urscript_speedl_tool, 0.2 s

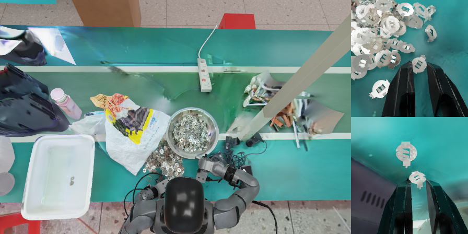R 163 1137 204, 7 96 25, -96 0 28, 15. L -6 1139 90, 68 64 36, 47 -1 -88, 15. Camera 1149, 2 93 37, 100 -2 0

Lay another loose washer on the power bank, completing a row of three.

speedl(in_tool([-0.002, -0.001, -0.038, -0.04, 0.03, -0.02]), a=5) # right
rq_move(255) # right
speedl(in_tool([0.028, -0.014, -0.061, 0.01, -0.03, -0.02]), a=5) # left
rq_move(255) # left
